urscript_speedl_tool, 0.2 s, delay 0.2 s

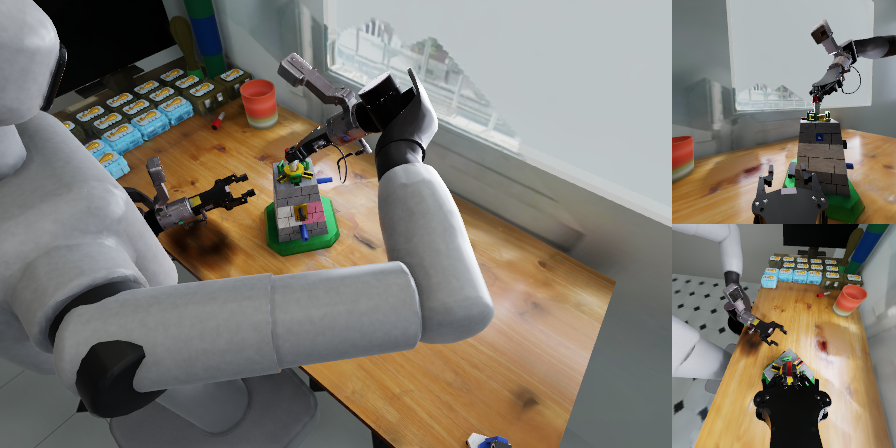R -87 484 577, -66 66 36, 49 1 87, 9. L -224 628 620, 89 -9 44, 44 0 -90, 51. Camera 735, 0 78 62, 100 0 0

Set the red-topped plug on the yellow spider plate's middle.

speedl(in_tool([-0.015, 0.000, 0.015, 0.00, 0.00, 0.00]), a=5) # right
rq_move(255) # right
speedl(in_tool([0.000, 0.000, 0.000, 0.00, 0.00, 0.00]), a=5) # left
rq_move(67) # left
